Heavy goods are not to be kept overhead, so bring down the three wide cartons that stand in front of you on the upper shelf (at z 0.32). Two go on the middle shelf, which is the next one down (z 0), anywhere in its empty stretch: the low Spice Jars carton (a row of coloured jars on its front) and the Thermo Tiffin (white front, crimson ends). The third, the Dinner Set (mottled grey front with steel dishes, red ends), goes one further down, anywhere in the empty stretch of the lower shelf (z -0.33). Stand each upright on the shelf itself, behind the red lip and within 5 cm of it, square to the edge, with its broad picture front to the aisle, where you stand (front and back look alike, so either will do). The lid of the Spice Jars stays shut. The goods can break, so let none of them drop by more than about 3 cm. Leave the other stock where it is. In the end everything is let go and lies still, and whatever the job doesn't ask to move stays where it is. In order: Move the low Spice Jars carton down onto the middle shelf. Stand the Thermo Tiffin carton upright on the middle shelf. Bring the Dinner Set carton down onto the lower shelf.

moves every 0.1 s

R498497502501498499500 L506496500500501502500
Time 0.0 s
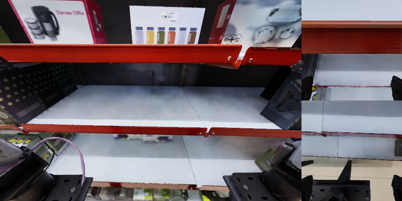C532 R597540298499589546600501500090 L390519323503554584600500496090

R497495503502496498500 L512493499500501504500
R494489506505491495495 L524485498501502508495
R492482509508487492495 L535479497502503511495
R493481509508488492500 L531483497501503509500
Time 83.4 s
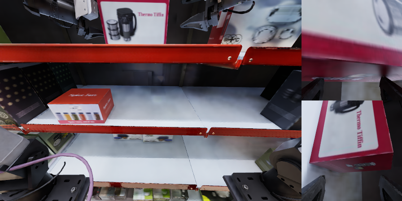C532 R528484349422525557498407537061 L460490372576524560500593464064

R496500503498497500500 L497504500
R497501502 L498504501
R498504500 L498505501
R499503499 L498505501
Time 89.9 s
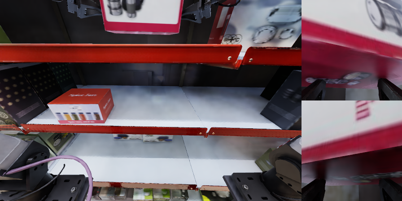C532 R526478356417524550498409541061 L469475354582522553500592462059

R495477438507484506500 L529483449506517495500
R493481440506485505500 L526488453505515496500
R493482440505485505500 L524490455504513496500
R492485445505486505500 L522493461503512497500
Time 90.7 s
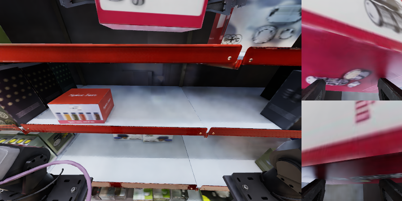C532 R532477333417524550498409541061 L475474329585521549500593462059

R497482441505488506500 L519490462504508497500
R496485450504488505500 L517492470503507497500
R497485448504489505500 L517493470503505497500
R498485448504490505500 L517491471503503497500
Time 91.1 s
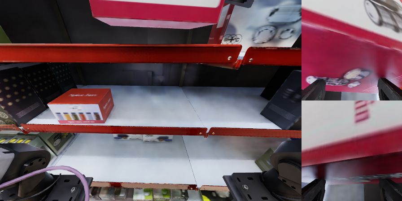C532 R534476321417524551498409540061 L477473318585520549500593463059

R499488448504492506500 L520493471504503496500
R497488447505491507500 L523493470505504495500
R492490454507488509500 L522497473506507494500
R488490462509486511500 L521499479507509493500
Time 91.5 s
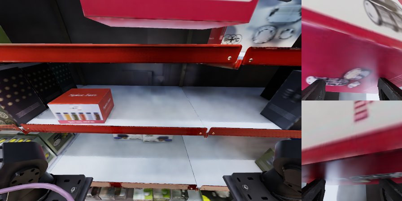C532 R537478307417524550497408540061 L480476304587519545498593463059

R485499473509486511500 L518508489507509492500
R485502478511485513500 L518511493509510491500
R486506481512484514500 L517514495511511491500
R486506482514484515500 L517514496512511490500
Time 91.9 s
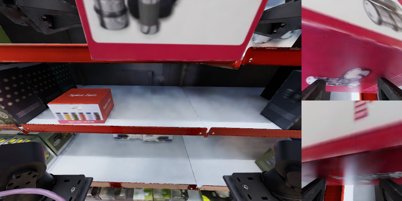C532 R538492305417526550496409541061 L480490303587521545497592461059

R486494481514483515500 L516502495512512490500
R486492480515483515500 L515501494513512489500
R486492479515483515500 L515500492514513489500
R487492479516483515500 L515500490514513489500
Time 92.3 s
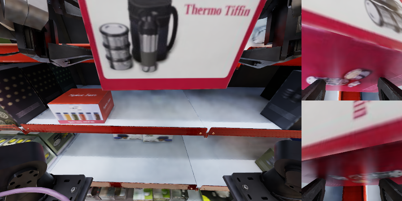C532 R538504305417525549497409541061 L480502304587521545498592461059

R488496479515483514500 L514503490513513490500
R488497480515483514500 L514504490514513490500
R488494480516483514500 L513501490514513490500
R488496480516483513500 L513503490514513490500
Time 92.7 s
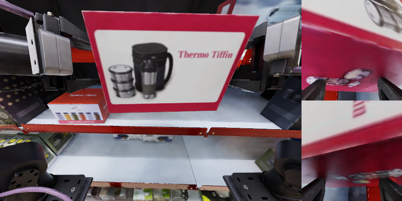C532 R538516305416525548497409542061 L480515304587521544498592461059

R488497480516483513500 L512504490515513490500
R488494480516484513500 L512501489515513490500
R488497480516484513500 L512503488515513490500
R489498481517484513500 L512504489515513490500
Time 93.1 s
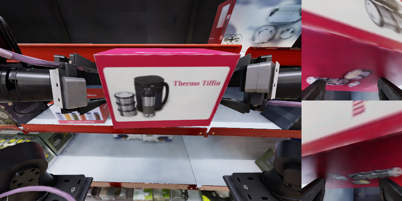C532 R538528305415524548497409541061 L480527305587520544498592461059

R489494481517484513500 L511499488515513490500
R488496481517482513500 L512501487516515490500
R487496480519481514500 L512501485518516489500
R487495482519478513500 L513499487518519490500
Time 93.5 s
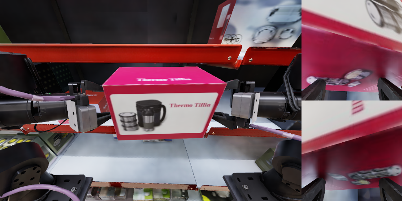C532 R538538305414522546498408540061 L480538306588519544499593462059

R486492483519476512500 L514496489518522491500
R487480488520476512500 L513484493518523491500
R488474492521477512500 L512478496519522491500
R489471495522477511500 L512474499521521491500
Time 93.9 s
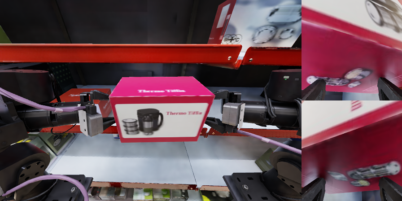C532 R537547310411520541498409541061 L480547311590518539499592461059

R490470497523478510500 L512471502523520491500
R491469502525479509500 L513469508524517491500
R493470506526480508500 L515467513526516492500
R494474511525482507500 L517470517525515493500
